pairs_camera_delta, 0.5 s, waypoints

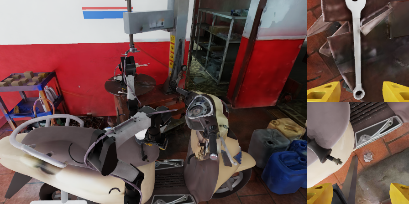R 16 223 878, 9 69 72, 93 21 -32, 53. L -259 -142 1600, -8 67 74, 34 -68 65, 38. Camera 817, 0 -85 -53

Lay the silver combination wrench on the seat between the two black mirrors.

R: position x=+0 y=+0 z=+0 rotation rx=+0.0 ry=+0.0 rz=+0.0 grip=+1 | L: position x=-8 y=+44 z=+44 rotation rx=-16.1 ry=+2.8 rz=-3.7 grip=-5
